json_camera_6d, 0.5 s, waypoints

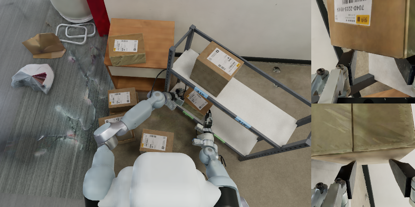R 348 60 1403, 15 -85 50, 13 -48 -87, 47. L 191 -68 1436, 63 -16 76, -43 75 51, 47. Camera 1519, 1 -34 -94
{"right": {"position": [0.348, 0.060, 1.403], "rotation": [-0.980, -0.193, -0.039, 0.129, -0.484, -0.866], "gripper": 0.047}, "left": {"position": [0.191, -0.068, 1.436], "rotation": [0.650, 0.646, -0.400, -0.429, 0.747, 0.509], "gripper": 0.047}}

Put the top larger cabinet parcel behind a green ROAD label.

{"right": {"position": [0.344, 0.063, 1.415], "rotation": [-0.982, -0.182, -0.044, 0.127, -0.480, -0.868], "gripper": 0.047}, "left": {"position": [0.194, -0.059, 1.449], "rotation": [0.640, 0.653, -0.406, -0.435, 0.742, 0.509], "gripper": 0.046}}
